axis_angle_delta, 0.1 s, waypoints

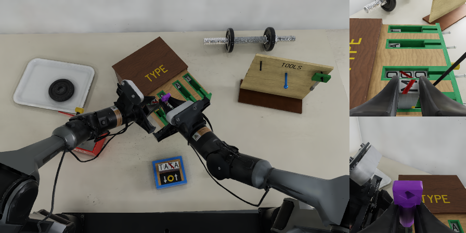R 297 7 251, 79 57 -24, 58 -81 0, 16. L 340 46 155, 50 -70 -51, -81 -59 1, 22. Camera -1 -4 865, 38 -2 -92, -3 -100 1

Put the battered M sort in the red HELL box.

right position: -0.3 -0.2 -1.4; rotation: -0.56 0.81 0.16 3.4; gripper: 0.0
left position: -0.2 -0.1 0.8; rotation: -0.66 -0.74 -0.13 1.1; gripper: 1.2
